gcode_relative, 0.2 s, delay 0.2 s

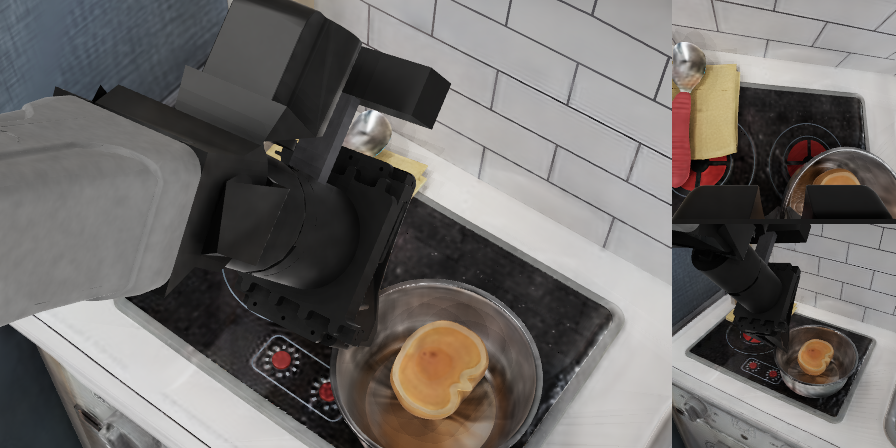R 362 8 39, 55 -18 -81, 2 -97 23, 5. Camera 102 -170 596, 46 34 -82, 60 -80 0

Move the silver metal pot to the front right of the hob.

G91 G1 X0.1 Y0.5 Z0.4 A0.0 B0.0 C0.0 S0.0
